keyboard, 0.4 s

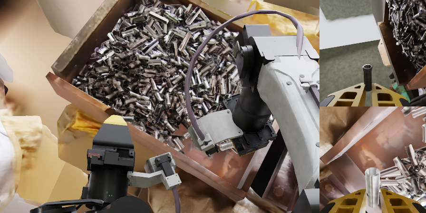R 146 625 182, -4 98 -19, -36 16 92, 14. L -69 520 180, 5 14 99, -15 98 -13, 5. Camera 702, 0 93 37, 100 0 0

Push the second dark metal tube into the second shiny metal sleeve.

R> a4 f49 s10 q5 x14 L> d4 f1 w1 x5
